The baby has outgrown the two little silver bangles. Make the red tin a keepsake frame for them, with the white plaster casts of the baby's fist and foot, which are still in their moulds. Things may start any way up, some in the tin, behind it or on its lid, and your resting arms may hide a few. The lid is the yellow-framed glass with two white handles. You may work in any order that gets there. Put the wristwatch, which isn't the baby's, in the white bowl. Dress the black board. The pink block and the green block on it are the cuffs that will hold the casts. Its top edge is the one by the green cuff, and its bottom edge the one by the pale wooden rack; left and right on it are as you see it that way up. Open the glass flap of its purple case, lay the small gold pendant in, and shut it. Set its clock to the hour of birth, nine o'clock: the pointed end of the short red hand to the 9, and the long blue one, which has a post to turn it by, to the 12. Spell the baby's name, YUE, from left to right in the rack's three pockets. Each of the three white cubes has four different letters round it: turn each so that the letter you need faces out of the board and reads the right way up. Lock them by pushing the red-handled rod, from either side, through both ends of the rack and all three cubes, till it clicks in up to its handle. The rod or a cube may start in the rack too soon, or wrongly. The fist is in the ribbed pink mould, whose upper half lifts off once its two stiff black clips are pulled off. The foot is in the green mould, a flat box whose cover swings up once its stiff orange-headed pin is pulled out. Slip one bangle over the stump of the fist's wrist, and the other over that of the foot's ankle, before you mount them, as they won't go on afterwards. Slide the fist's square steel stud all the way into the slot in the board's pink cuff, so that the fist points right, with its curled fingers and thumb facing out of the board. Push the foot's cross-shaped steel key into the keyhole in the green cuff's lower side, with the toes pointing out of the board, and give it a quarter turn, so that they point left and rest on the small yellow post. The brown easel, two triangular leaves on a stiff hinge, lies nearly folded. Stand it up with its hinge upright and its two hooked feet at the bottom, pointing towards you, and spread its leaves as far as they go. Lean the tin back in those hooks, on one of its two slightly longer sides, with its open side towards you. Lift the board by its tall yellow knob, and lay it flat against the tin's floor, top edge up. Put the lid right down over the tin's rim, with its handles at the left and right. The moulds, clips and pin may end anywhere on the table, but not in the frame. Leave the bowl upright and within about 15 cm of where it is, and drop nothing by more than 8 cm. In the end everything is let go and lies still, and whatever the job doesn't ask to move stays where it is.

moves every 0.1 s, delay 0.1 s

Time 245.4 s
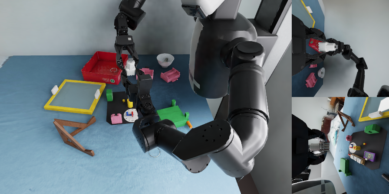C543 R482621424520554418595509529046e524539523 L483616422472488595595509530046e548589302

R501500499500500500515
R501500500500500500513
R500501500500500500506
hold
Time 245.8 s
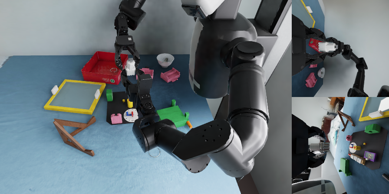C543 R482621423520553418595509529059e524539524 L483616422471488595595509530046e548589302

hold
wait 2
R497493513
R494484526
R486485525501504498500
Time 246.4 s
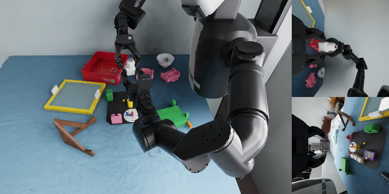C543 R482619426521553418595509530059e525539525 L483616422472488595595509530046e548589302

R483492518502508496500
R482501511503513494500
R479506506504516492500
R482509504505516491500
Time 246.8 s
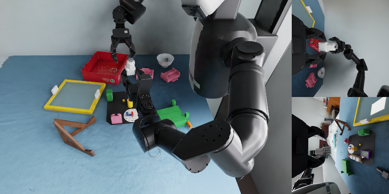C543 R475617433513554417599501516059e528537527 L483616422472488595595509530046e548589302

R484510505505517492500
R486510508505517492500
R487511510505517492500
R488511511505517493500e506496502
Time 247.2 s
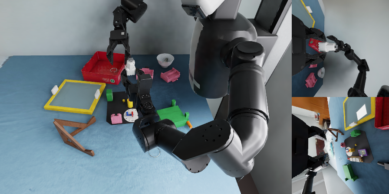C543 R467621435499559419599489490059e530534525 L483616422472488595595509530046e548589302

R490511511505517493500e506497503
R491508511505517493500
R492508512505517493500
R493510514505517493500
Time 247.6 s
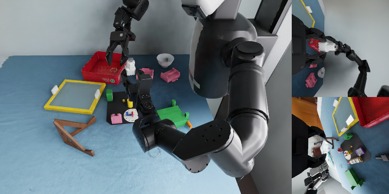C543 R462625440485566426591480463059e532532525 L483616422472488595595509530046e548589302

R494512516505517493500
R494512517505517494500e504499503
R495512518505517494500e503501504
R496511517504518493500
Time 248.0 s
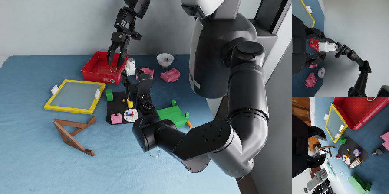C543 R459630446474572436578477442059e533530524 L483616422472488595595509530046e548589302

R496512517504518493500
R496513519505517494500
R497514521505517494500
R497514522505518494500e499504503
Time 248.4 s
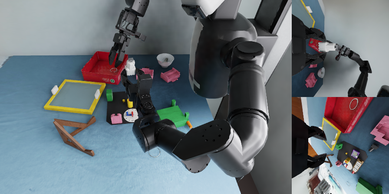C543 R456635454465579450555474420059e533529524 L483616422472488595595509530046e548589302

R498515522504518494500e498506505
R498514520503517494500
R498515522504518494500
R497516524504518494500
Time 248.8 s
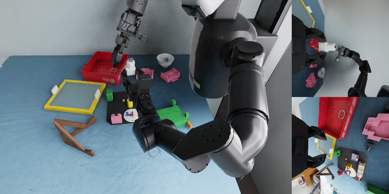C543 R454641463460585466529476407059e532530524 L483616422472488595595509530046e548589302

R498517524504518494500
R497517526504518494500e493510503
R497517526504518494500e493512505
R496517525503519494500
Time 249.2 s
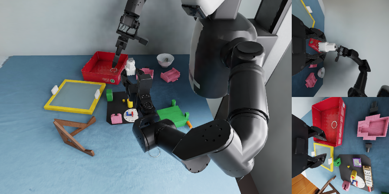C543 R453647473461590480505481402059e530531524 L483616422472488595595509530046e548589302

R497517524503518494500
R496518526503518494500
R496519528504519495500
R496521530504519495500e489516502
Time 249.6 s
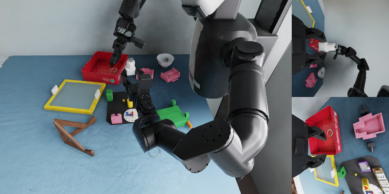C543 R451653483465593495476486404059e527535523 L483616422472488595595509530046e548589302

R497522529503518494500e489519503
R496520526502517494500
R495516522502514496500
R495513518502511497500
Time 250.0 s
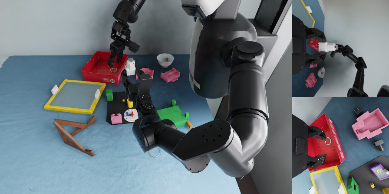C543 R449662496474596509448494415059e522542523 L483616422472488595595509530046e548589302

R497512515501509497500
R497509512501507498500
R498507510501506498500
R498506507500505499500e498509503
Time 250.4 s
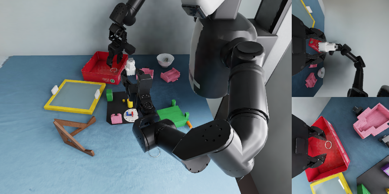C543 R448666502479597514438498422059e519546522 L483616422472488595595509530046e548589302

R498505506500504499500e499508504
R499504505500503499500
R499503504500503499500
R499504504500503499500
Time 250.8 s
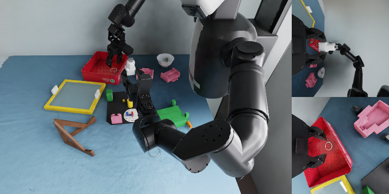C543 R447668505481597516434499425059e518548523 L483616422472488595595509530046e548589302

R498504505501503499500
R499503504
hold
hold
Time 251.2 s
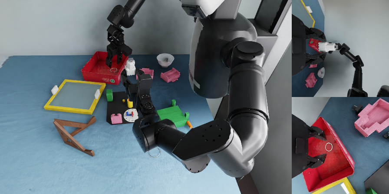C543 R447670506483597517431500427059e517550522 L483616422472488595595509530046e548589302

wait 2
R498508502
R496516504
R498514503
R498511502
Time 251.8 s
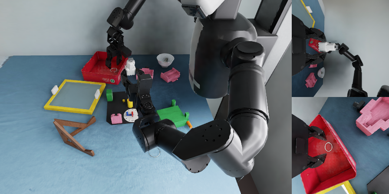C543 R446673508483597517431500428059e516552522 L483616422472488595595509530046e548589302

R496510501
R498511501
R499509501
R499506500
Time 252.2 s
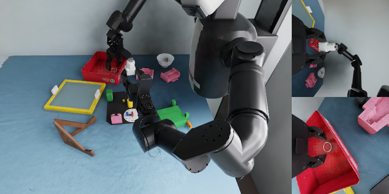C543 R445677509483597517431500428059e514555521 L483616422472488595595509530046e548589302

R499504499
R500504498
R500504499
R500504499
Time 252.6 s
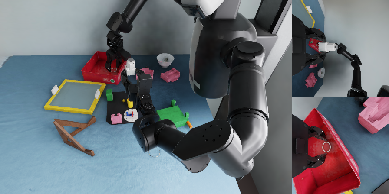C543 R444679509483597517431500428059e514556520 L483616422472488595595509530046e548589302

R500504499
R500505499
R500504499
R502504500
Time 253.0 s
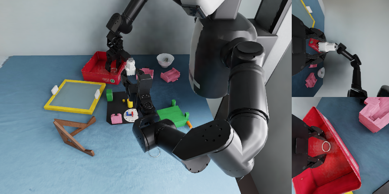C543 R444680509482597517431500428060e513557520 L483616422472488595595509530046e548589302

R503504500
R503504500
R503504500
R503503500
R504503500
R504504500
R503504500
R504503499
R504503499
R504504500
R504503500
R504501499
R504498499
R504498500499500499480
R502499500499500500480
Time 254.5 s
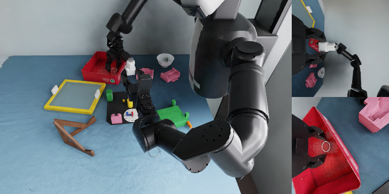C543 R444680508482597517431500428058e513557520 L483616422472488595595509530046e548589302

R500500500500500500485
R501501501500500500493
R502501501500500500493
R502501500500500499494
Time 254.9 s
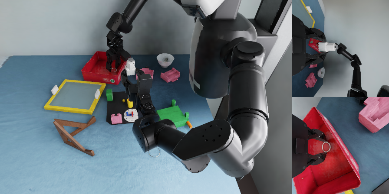C543 R444679508482597516431499428047e514556521 L483616422472488595595509530046e548589302

R502496500500500499504
R501491500
R500479500500500500490
R500470500500500500504
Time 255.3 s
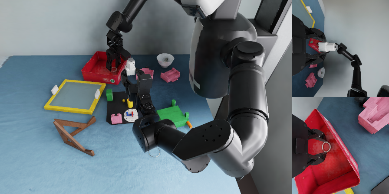C543 R444677509483597517431500428047e514555521 L483616422472488595595509530046e548589302

R499466500
R499467500
R500467500
R500467499
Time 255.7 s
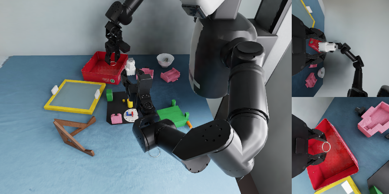C543 R444666509483597517431500428047e518549523 L483616422472488595595509530046e548589302

R499480499
R499493500
hold
hold
